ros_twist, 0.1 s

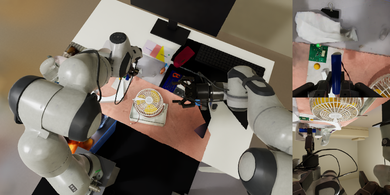R 476 35 216, -34 92 -17, -94 -35 1, 88. L 532 301 83, 2 -4 -100, 8 -100 4, 19. Camera 115 20 1102, 31 13 -94, 38 -92 0

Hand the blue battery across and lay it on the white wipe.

right_twist: {linear: {x: 0.000, y: 0.000, z: 0.000}, angular: {x: 0.00, y: 0.00, z: 0.00}}
right_gripper: {position: 0.088}
left_twist: {linear: {x: 0.003, y: 0.002, z: -0.002}, angular: {x: 0.00, y: 0.00, z: 0.00}}
left_gripper: {position: 0.000}
